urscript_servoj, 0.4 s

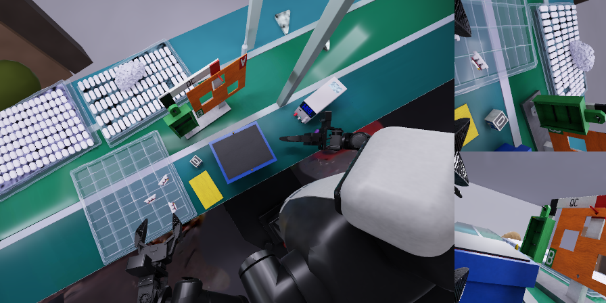R joints 35 -31 -3 -108 -80 35 46, 275 -123 154, 55 83 5, 23 -10 -97, 92. L joints 32 7 61 -141 1 45 -76, 273 452 240, 78 -28 -57, -35 -94 -2, 92. Camera 227 192 927, 16 -10 -98, -53 -85 0
servoj([0.6093, -0.5456, -0.0557, -1.8829, -1.3951, 0.6038, 0.8023]) # right
rq_move(0) # right
servoj([0.5524, 0.1214, 1.0683, -2.4535, 0.0096, 0.7928, -1.3230]) # left
rq_move(0) # left

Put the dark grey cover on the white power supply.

servoj([0.6239, -0.6055, 0.0891, -1.8006, -1.5819, 0.5851, 0.7257]) # right
